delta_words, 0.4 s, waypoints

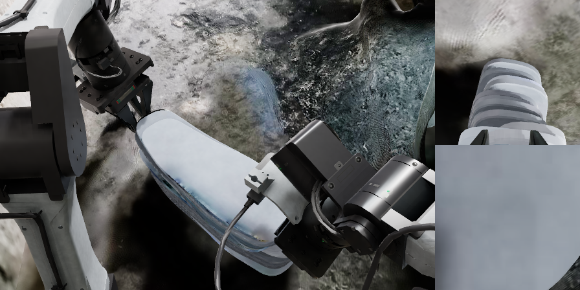R 66 694 253, -27 94 22, 64 0 77, 29. L -152 703 434, 25 94 -23, 63 2 77, 22. Camera 800, -4 87 48, 100 5 0

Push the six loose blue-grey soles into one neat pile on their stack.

R right 30 up 20 near 13 tipnear 4 cw 10 tipright 4 open 1 L left 30 up 21 away 8 tipaway 3 cw 11 tipleft 2 open 1
